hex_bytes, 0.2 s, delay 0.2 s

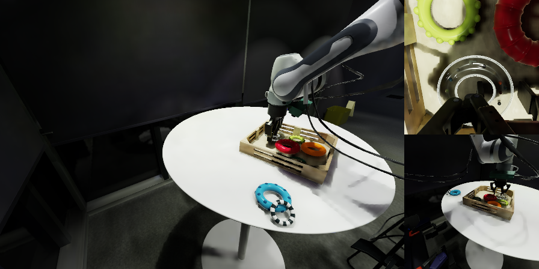R 307 386 653, 0 100 0, -71 0 -70, 47. Camera 403, -2 48 88, 100 4 0

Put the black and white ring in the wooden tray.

800800800800800800772
